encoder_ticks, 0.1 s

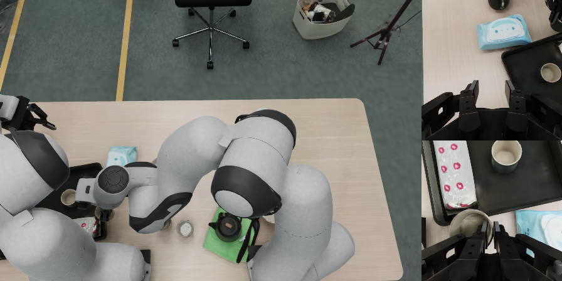R joints 25 27 39 -132 -42 169 -34, 201 300 97, 3 33 -94, 100 -7 0, 8. L joints -3 8 42 -124 -26 108 109, 410 472 208, -4 -47 -88, -98 18 -6, 38. Camera -29 -23 1151, 39 -3 -92, -4 -100 1
2327,2356,2486,542,1573,3971,1667,8,2013,2144,2523,632,1747,3278,3293,38

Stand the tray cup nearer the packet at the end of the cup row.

2248,2278,2523,412,1560,4033,1616,0,2013,2144,2523,632,1747,3278,3293,38
